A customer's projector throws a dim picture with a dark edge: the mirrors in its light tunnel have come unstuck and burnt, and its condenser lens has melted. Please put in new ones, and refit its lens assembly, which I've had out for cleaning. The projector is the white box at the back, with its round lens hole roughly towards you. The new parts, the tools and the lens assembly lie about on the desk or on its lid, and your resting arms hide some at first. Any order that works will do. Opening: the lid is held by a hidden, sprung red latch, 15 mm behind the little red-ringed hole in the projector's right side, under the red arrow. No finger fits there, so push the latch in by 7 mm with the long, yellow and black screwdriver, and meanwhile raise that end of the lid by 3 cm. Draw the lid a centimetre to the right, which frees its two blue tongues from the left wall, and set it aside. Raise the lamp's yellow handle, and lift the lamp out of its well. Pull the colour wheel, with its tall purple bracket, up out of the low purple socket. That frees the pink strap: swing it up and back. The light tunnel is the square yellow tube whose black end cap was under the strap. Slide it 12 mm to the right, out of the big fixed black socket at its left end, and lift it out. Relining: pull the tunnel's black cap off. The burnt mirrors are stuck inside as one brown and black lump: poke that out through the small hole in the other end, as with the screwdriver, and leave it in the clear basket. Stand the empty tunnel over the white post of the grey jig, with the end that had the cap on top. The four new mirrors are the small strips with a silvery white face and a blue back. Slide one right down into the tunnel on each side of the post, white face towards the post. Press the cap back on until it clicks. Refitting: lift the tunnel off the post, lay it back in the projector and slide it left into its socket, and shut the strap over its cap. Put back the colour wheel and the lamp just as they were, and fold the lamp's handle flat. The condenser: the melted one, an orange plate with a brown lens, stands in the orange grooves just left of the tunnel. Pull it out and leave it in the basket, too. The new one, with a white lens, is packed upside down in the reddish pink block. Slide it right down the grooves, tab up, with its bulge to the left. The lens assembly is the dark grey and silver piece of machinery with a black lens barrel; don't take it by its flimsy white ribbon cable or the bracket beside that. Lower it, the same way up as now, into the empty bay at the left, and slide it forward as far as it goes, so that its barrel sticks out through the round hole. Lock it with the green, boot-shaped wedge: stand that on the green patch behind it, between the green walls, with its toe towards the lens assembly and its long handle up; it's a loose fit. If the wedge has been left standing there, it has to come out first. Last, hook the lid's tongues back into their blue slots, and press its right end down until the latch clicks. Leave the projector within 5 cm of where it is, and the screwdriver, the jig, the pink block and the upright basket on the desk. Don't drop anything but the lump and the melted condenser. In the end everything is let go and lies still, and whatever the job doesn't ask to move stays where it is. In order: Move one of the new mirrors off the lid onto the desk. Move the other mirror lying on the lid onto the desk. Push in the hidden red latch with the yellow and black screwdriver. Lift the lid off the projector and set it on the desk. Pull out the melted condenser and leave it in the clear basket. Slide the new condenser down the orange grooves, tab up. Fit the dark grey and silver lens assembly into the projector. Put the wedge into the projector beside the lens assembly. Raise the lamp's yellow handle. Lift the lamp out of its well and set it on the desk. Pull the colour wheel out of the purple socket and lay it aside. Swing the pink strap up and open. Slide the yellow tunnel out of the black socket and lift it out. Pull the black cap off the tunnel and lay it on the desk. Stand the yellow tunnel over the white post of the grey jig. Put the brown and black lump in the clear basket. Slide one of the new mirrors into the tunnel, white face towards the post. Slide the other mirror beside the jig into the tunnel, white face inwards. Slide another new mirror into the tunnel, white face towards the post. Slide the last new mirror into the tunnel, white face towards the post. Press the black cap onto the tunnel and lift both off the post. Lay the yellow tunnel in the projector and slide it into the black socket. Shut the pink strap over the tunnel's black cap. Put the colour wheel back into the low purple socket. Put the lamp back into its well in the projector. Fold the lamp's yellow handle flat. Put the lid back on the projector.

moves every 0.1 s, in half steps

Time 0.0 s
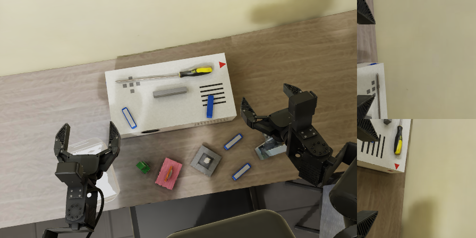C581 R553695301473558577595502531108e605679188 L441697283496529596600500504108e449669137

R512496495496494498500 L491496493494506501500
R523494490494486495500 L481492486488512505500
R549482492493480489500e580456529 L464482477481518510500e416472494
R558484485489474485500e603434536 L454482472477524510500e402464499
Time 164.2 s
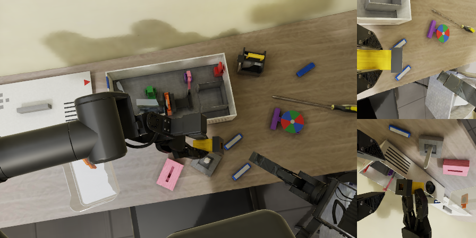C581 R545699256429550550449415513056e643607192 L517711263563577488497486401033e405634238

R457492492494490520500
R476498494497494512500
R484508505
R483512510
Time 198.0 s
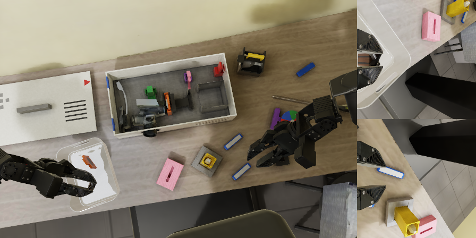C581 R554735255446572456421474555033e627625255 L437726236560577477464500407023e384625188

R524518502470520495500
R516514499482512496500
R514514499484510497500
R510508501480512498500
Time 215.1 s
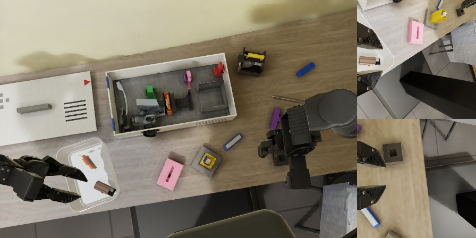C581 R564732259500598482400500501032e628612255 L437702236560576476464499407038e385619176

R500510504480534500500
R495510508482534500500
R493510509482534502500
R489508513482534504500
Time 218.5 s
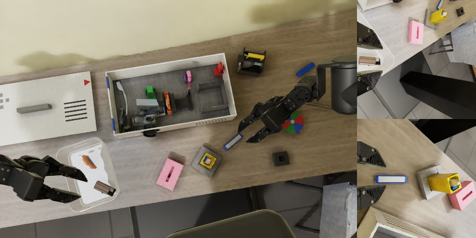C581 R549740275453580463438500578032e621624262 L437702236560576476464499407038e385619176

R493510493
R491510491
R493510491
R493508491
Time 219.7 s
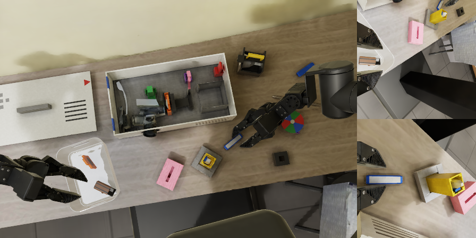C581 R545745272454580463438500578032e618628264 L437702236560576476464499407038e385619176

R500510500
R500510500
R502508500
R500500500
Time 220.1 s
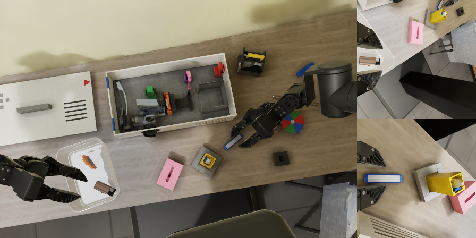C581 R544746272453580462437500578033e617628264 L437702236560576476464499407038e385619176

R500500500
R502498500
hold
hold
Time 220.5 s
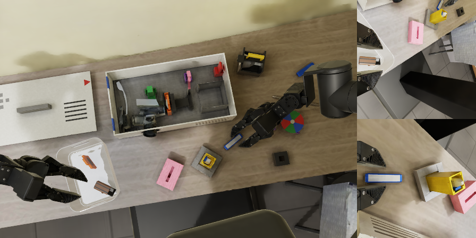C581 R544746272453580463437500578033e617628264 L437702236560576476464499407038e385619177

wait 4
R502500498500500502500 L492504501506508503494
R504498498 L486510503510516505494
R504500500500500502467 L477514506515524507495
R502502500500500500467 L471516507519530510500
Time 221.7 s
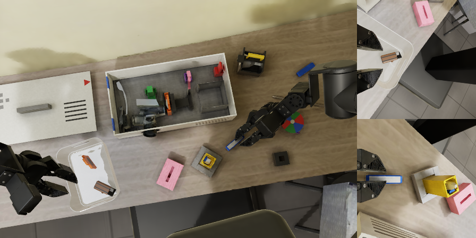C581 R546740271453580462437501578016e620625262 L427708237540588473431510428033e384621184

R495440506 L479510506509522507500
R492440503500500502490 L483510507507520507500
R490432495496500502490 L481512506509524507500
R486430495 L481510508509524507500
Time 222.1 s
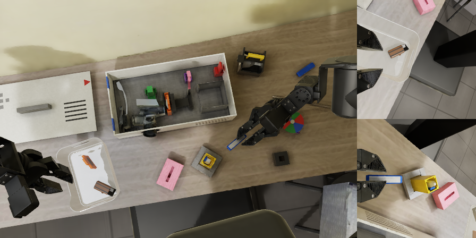C581 R544727270453579460437502578016e625619258 L423711238531591473420510441033e384621188

R484432495498498502490 L479510508507524507500
R483428490496496502490 L477512508507526507500
R482432494496496502490 L479512506507524507500
R480434494496496504490 L481510506505524507500
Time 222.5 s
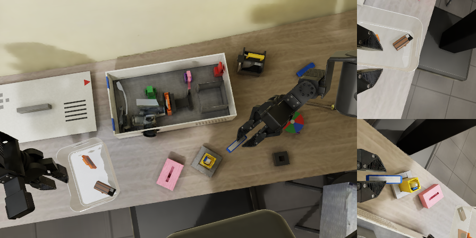C581 R542716268454577456436504576016e628615255 L419713239523594473411508455033e384622191

R477432490494496503490 L479510506505526507500
R477434490494496501490 L481510506506524505500
R471436485494494501490 L479512506503524506500
R468438481492494503490 L477512506503526508500
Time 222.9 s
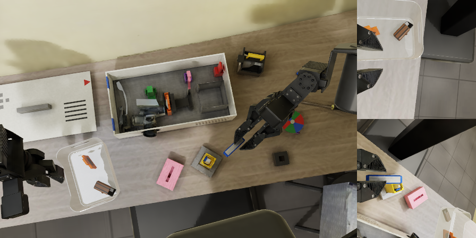C581 R537702264454573450433509574016e629611254 L414716240512595472403504474033e384623197

R468444479490494503490 L481510506503526506500
R481470490516464526490 L477512508503530506500
R492490499540436548490 L473516510503536508500
R502504500543430554490 L471518507501538510500
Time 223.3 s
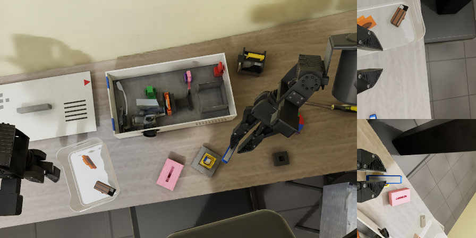C581 R533696262455571446414481548016e626612257 L408719241499596473400499498033e385624202

R502504502543430554490 L471518505499538510500
R500504502543430552490 L471518505497538510500
R498502504545430554490 L471518507497538510500e509496537
R496498504545428554490 L473518508495538510500e509494537
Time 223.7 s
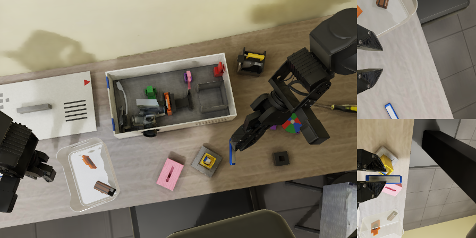C581 R534697262455572447420441488016e619618264 L402723242485595474404491525033e387625209

R493496505543430554490 L469514507495538512500
R490494503545428558490 L471516505493538511500
R492494501547424562490 L474516504491538509500
R494492499554414567490 L475518506489538509500
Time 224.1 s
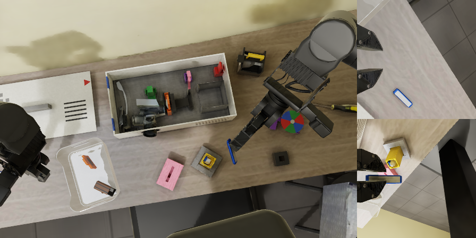C581 R533697261454571446454429446016e618627264 L395727244470592475415486551033e389626216

R499492506562402574490e548490460 L473516506489538511500
R503486508571390583490e561474447 L471514505489538513500
R512480495578372587490e566472440 L470516503487536513500
R522478474581360586490e562482437 L470516501485536511500
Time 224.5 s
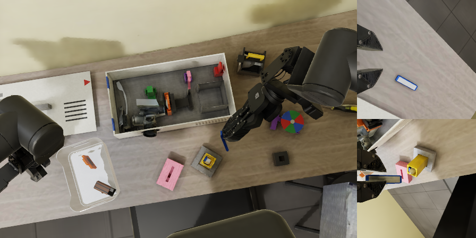C581 R529698268447570452505446416016e623626259 L389730246456587478433485572033e392624224

R532482455581356582490e554492441 L470516501483536512500
R539492449578364573490e538502453 L472516501483536512500e531476557
R538502457574374571490e523508470 L472518501481536512500e538472566
R515504451544408550490e500514496 L459510504480534516500
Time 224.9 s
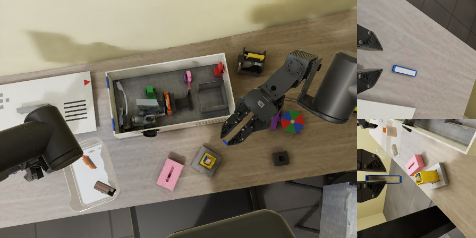C581 R530695264451570447571497430016e628626253 L383734247444580480454490588033e398621234

R495506447513440529490 L464514503478532516500
R472524453489476509490 L470514501481528512500e549494557
R465538469486492503490 L476512500485522509500e546492548
R470540473488494503490 L476504502489516509500
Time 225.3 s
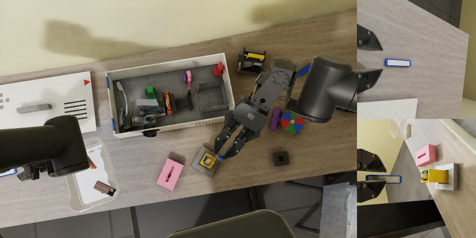C581 R526699256456564436584503445016e623631258 L378736248434573482472498596033e407620244

R476532480490494501490 L482504502491512507500
R487520487494496499490 L492504499494508503500
R493520493 L496502498e518494518
R496522496e489500511 Le519492516
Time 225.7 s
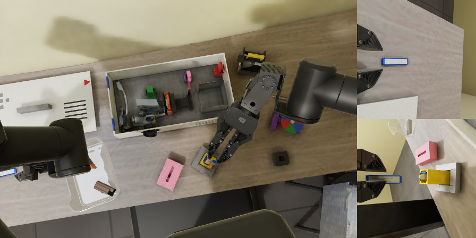C581 R523704253458561433585501447016e620634260 L376737248432571483476501597033e410620247

R496522496496500500490e487500511 L496498502
R498518498
R498516500
R498516498 Le513494511
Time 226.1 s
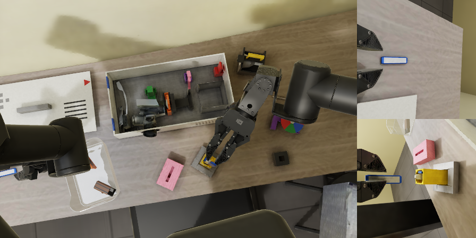C581 R522707253458560433585501447016e618635262 L376737248432571483476501597033e411619248

R496516498 Le515492513
R496516498498498500490 L495496506
R498510498 L498498502
R500506498
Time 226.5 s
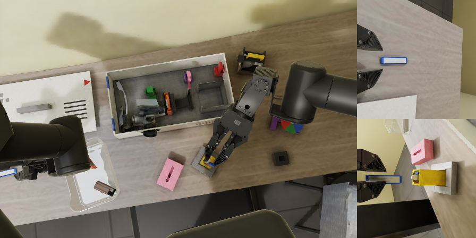C581 R522709252458560432585501448016e617636262 L376737248432571483476500597033e413618249

hold
hold
R500506500
R498510502502500496490
R498514504
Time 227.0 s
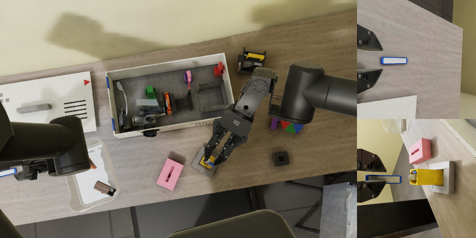C581 R522710253459561432585500448016e616636262 L376737248432571483476500597033e413618249

R496512504504500496490
R496514504504500496490
R496506500
R496506500
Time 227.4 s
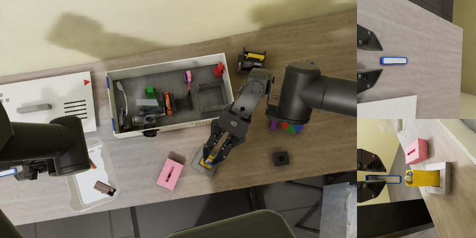C581 R521713253460563433586499448016e615637263 L376737248432571483476500597033e413618249

R498512502
R500514502
R500510500
R500510500
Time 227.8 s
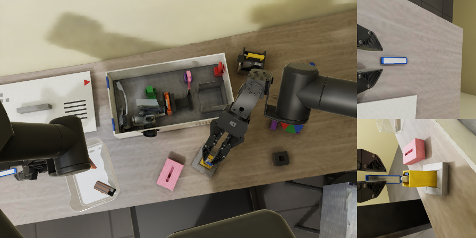C581 R521715253460563433586499448016e614638263 L376737248432571483476500597033e413618249

R500512500
R500514500
R500510500
R500510500
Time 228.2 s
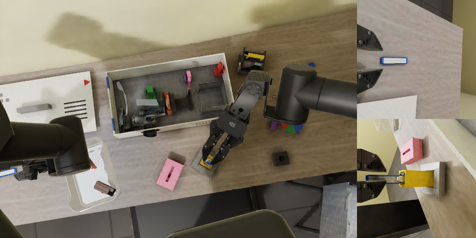C581 R521717253460563433586499448016e614639263 L376737248432571483476500597033e413618249

R498512500
R498516500
R500510500
R500510498
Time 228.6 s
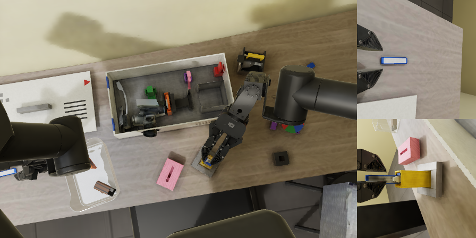C581 R521719253460563433586499448016e613640264 L376737248432571483476500597033e413618249

R500512500
R500516500
R500510500
R500510500
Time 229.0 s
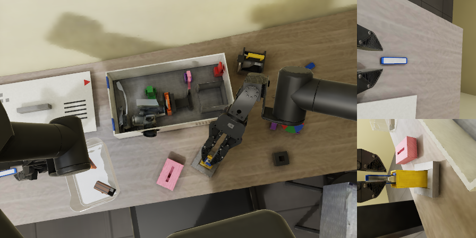C581 R521721253460563433586499448016e612641264 L376737248432571483476500597033e413618249

R500512500
R500516500
R500510500
R500510500e495496506
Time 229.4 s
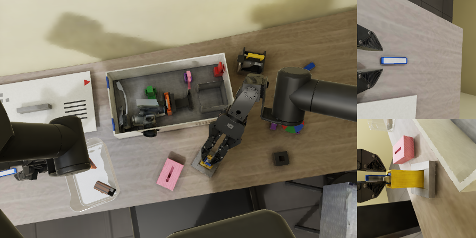C581 R521723253460563433586499448016e611642264 L376737248432571483476500597033e413618249

R500512500e495496506
R502514502
R500508502
R500506500
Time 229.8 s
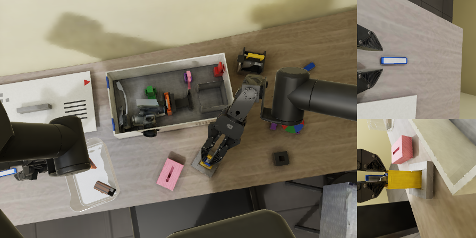C581 R520725253460563433586500449016e611642265 L376737248432571483476500597033e413618249

R500500500
hold
hold
hold
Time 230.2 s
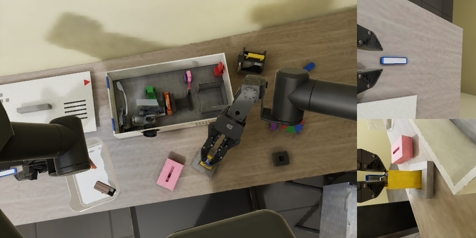C581 R520725253460563433586499448016e611642265 L376737248432571483476500597033e413618249

hold
R500500500500500500514 L492506497
R500500500500500500510 L484512497
R503494506500500500508 L475520492
R507486513 L469524487
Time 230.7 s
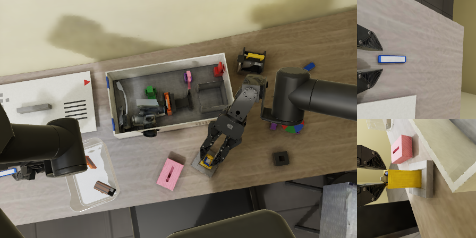C581 R521724253461563433586499448025e611641265 L373740248432571484477500597033e412620249

R510474521 L467524485
R512470527 L471522487
R506476521 L483514490
R505480514 L491508493
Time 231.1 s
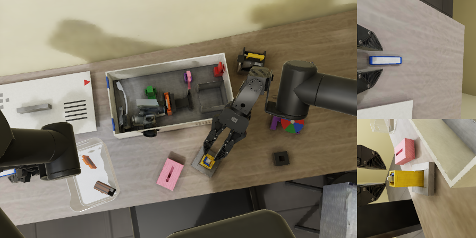C581 R523720257461563433586499448025e612639265 L369743246432571483477500597033e411622248

R505478511 L494506497
R503478510 L492506497
R501480510 L494506495
R501482508 L494504495
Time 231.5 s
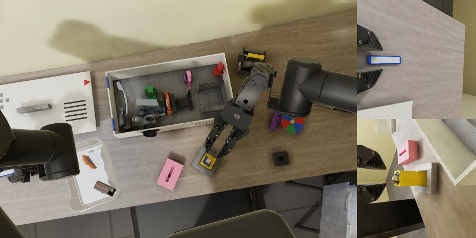C581 R524716258460563433586499448025e613637264 L368744246432571483477500597033e411623248

R501484508 L496504496
R501484508 L494504497
R501484508 L494504495
R499490506 L496502496
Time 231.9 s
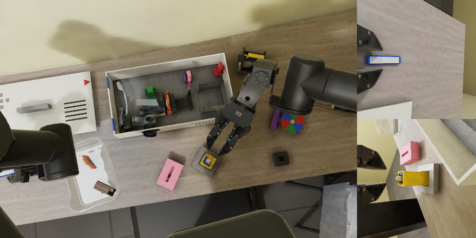C581 R525714259460563433586499448025e614636264 L367745246432571483477500597033e411623247

R500494502
hold
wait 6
L500502500
L500504500
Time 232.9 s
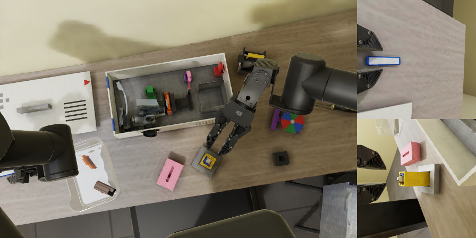C581 R525714259460563433586499448025e614636264 L367745245432571483476500597033e411624247

L500508500
L500510502
L502510502
L504512502
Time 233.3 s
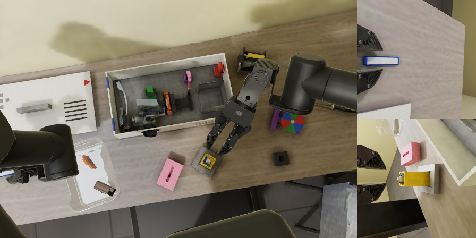C581 R525714259460563433586499448025e614636264 L366746245431570483476500597033e411625247

L500500500500500500500
L500500500
hold
hold
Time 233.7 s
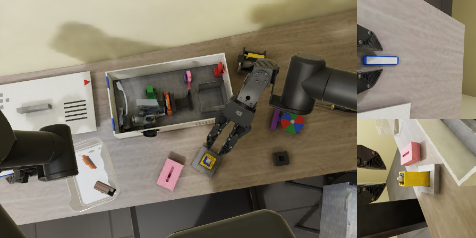C581 R525714259460563433586499448025e615636264 L365746245431570483476500597033e411625247

hold
R511498511507500495507 L506500503
R522494522513502489507 L512500505
R537490537520506482506 L510500505502500498468
R548488545524508478500 L508500505502502500468
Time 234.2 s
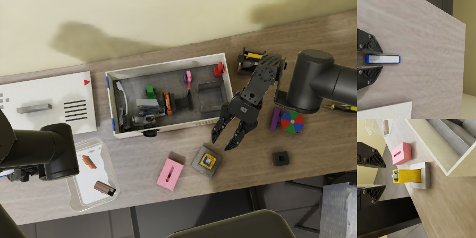C581 R530712265465573441584496446032e618631263 L366746246431570484476499597020e411624247

R552486547528506476500 L504492498500500500478
R552488547528506474500 L504484498498500500485
R545490540524506478500e514456495 L504456500500500498485
R537494534520506482500e508460499 L508432503500500498485
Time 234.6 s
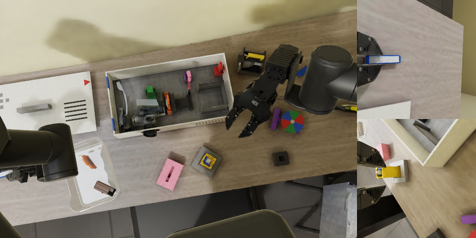C581 R540711274476587457580493441032e622623261 L368740245432571483477501597016e410619247

R535496531518504484500 L508424505
R533498531518504484500 L530438507501504492490
R533500529518504484500 L550450505497506484490
R533500529518504484500 L560454507498508482490
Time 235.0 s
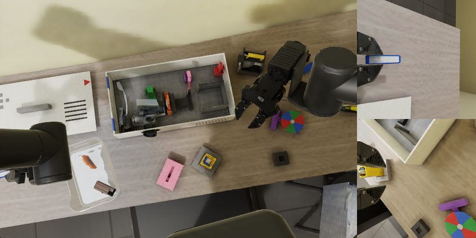C581 R547710280486594470577491437032e623619260 L375729245437576484479504598016e409606245

R522500518511502489500e498474504 L535468509501506490490
R521502516509502491500e495470506 L539472510499506490490
R530504527515504485500 L554468505497506486490
R535504531518506484500 L563460512500508482490
